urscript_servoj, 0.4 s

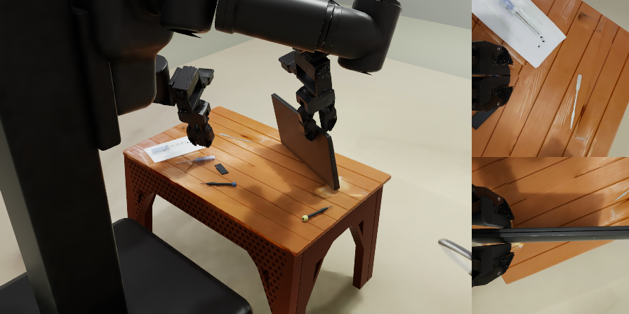R joints -74 -57 90 -119 -56 68 -3, 441 -220 168, 36 8 -93, 87 -38 31, 25. L joints 2 21 -32 -112 82 28 82, 323 117 56, 31 13 -94, 41 -91 0, 3. Camera -545 -827 800, 62 58 -53, 68 -74 0
servoj([-1.2841, -0.9861, 1.5677, -2.0841, -0.9755, 1.1831, -0.0562]) # right
rq_move(178) # right
servoj([0.0361, 0.3637, -0.5647, -1.9472, 1.4247, 0.4929, 1.4341]) # left
rq_move(247) # left

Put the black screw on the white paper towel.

rq_move(199) # right
servoj([0.1695, 0.3576, -0.4450, -1.9967, 1.3918, 0.3005, 1.4693]) # left
rq_move(255) # left
